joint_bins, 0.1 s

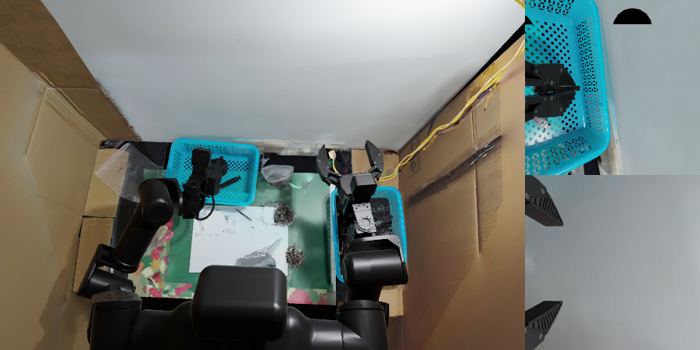R joints 6 -8 -12 -160 -17 72 4, 482 -242 278, 96 13 -24, 13 -99 1, 108. L joints -15 28 -20 -120 79 66 58, 487 110 49, 64 -12 -76, -20 -98 0, 8. Camera 80 -49 1229, 30 2 -95, 3 -100 -1

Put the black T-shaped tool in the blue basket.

128 128 128 128 128 128 128 255 129 128 127 128 125 126 125 0
